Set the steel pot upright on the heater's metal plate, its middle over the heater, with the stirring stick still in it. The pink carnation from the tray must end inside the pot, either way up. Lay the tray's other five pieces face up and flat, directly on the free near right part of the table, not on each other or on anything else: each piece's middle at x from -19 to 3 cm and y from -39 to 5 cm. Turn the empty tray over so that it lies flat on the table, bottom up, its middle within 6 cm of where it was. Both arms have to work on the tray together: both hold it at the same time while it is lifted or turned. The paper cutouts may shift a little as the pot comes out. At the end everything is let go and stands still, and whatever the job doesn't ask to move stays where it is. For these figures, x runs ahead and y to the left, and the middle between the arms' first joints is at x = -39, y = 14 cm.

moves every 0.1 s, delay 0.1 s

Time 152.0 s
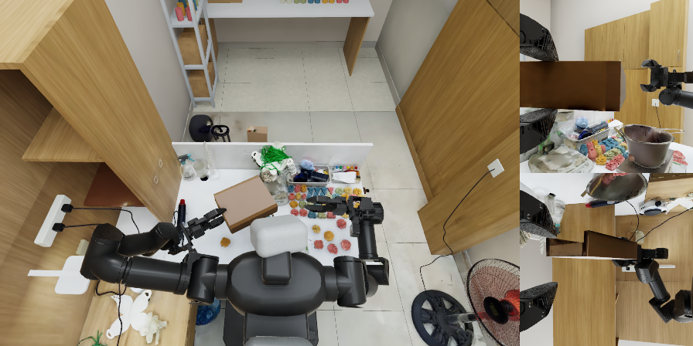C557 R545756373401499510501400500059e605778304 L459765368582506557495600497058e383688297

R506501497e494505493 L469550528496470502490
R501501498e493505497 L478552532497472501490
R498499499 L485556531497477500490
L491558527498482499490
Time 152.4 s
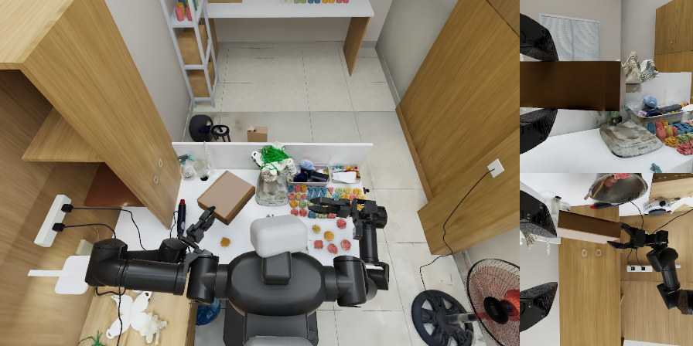C557 R548756373401500513500400500059e605779301 L443786381549513586493599489058e379705295

L494562522500489500490
L499566516500495499490
L499563512
L500557510
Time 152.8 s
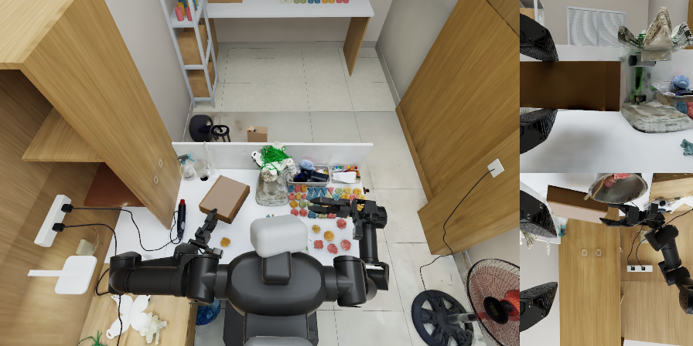C557 R548756373401500513500400500059e605779301 L441812389536514592495599487058e380734294

L500545506
L500534503
L500522502
L500515501
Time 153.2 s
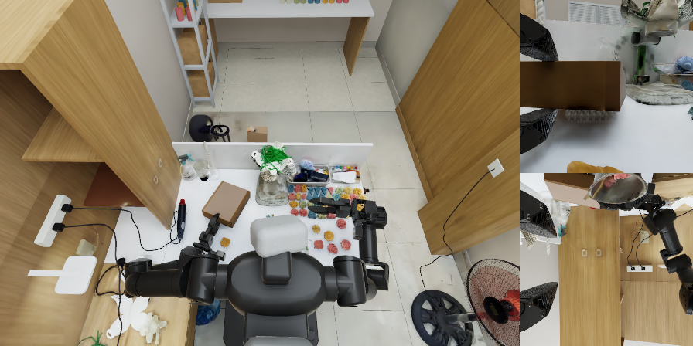C557 R547756372401500513500400500059e605779301 L441830391536515592495599486058e385750293

L501506501e504509495
L501502500e502505495
hold
hold
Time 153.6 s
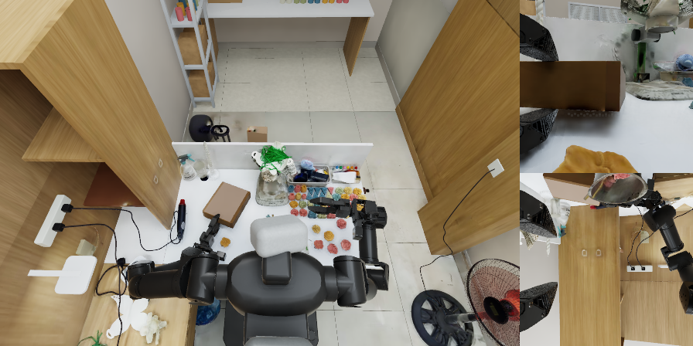C557 R547756372401500513500400500059e605779301 L441832391536514592495599487058e387753292

hold
L502500502497500502515
L503500505494500503515
L503499506492500503521
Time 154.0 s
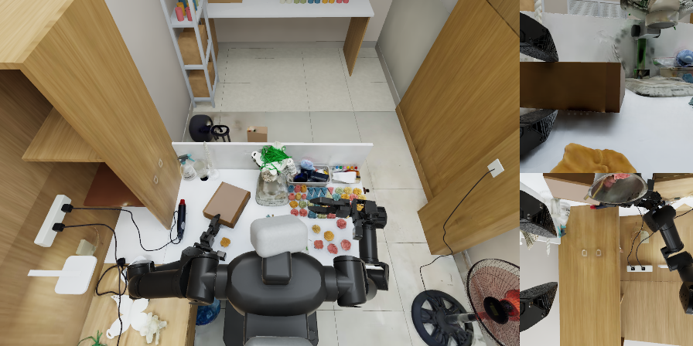C557 R547756372401500513500400500059e605779301 L441833392536518592494598483063e386752292

L502499507490500504515
L502502506489500505512
L502504505488500505506
L502506504487500505506
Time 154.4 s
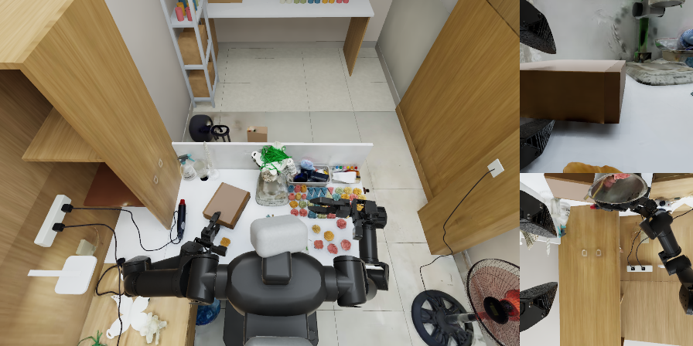C557 R547756372401500513500400500059e605779301 L442835394534534588488594468081e384748294

L502506504487500506500
L502506504488500506505
L502505504489500505500
L499502498492500503500
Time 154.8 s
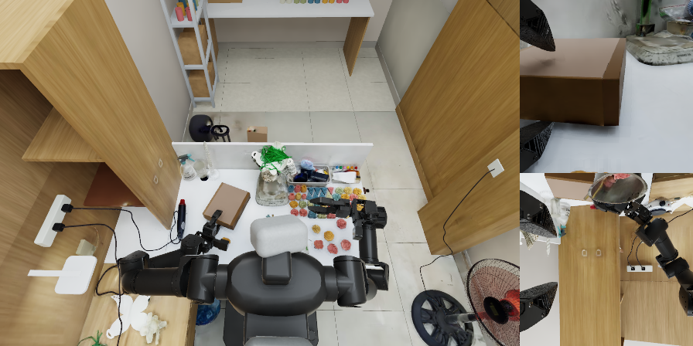C557 R547756372401500513500400500059e605779301 L443838395530554579481584450087e383744296

L496500493496500501500
L495500489
L495500486
L494491483498500501500
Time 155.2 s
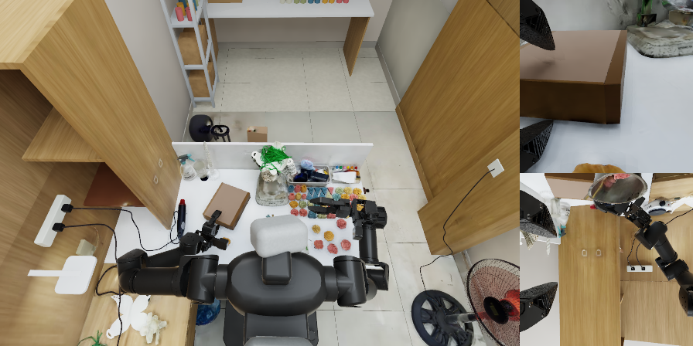C557 R547756372401500513500400500059e605779301 L441839393529558576479581445088e382742296

L493481481496500502500
L494470482495500503500
L494464483494500503500
L497471489496501502500
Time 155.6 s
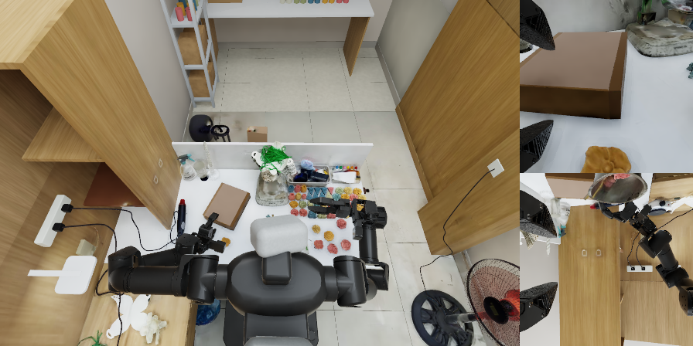C557 R547756372401500513500400500059e605779301 L438831385527564572478577440088e379729295

L498480494498501501500
L498491497
L500496500
hold
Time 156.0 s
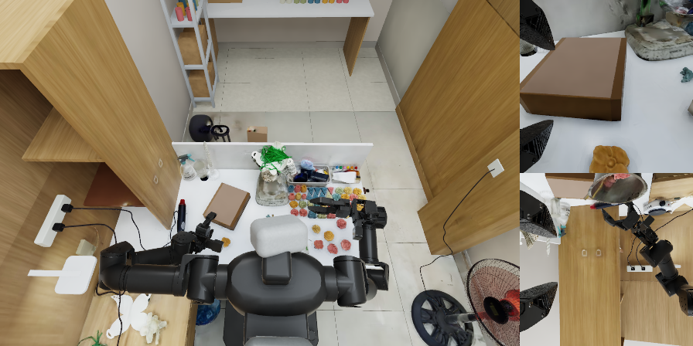C557 R547756372401500513500400500059e605779301 L437824382526567569476574437088e377719295

hold
hold
hold
hold
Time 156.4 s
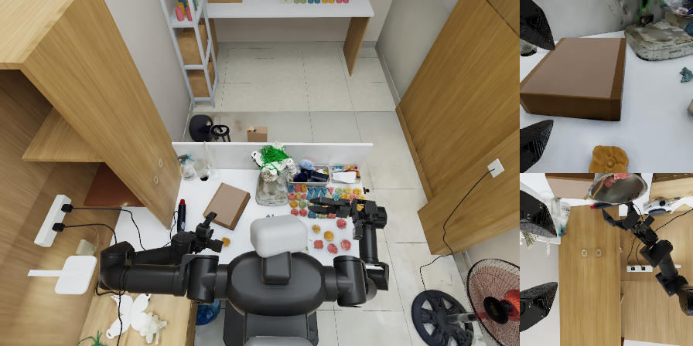C557 R547756372401500513500400500059e605779301 L437824382527567569476574437088e377719295

hold
hold
hold
hold
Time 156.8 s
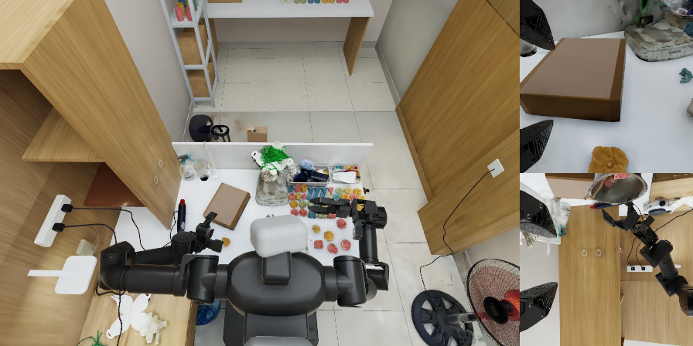C557 R547756372401500513500400500059e605779301 L437824382527567569476574437088e377719295

hold
hold
hold
hold
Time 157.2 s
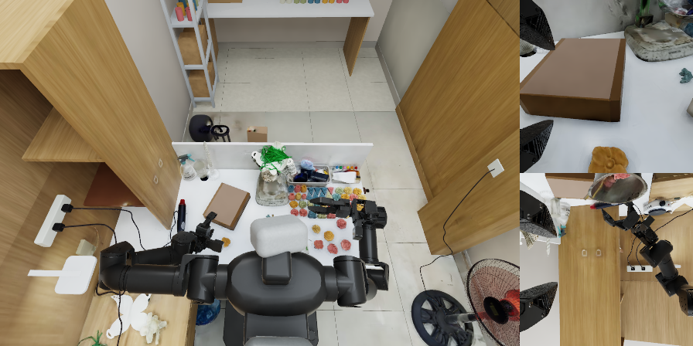C557 R547756372401500513500400500059e605779301 L437824382527567569476574437088e377719295

done
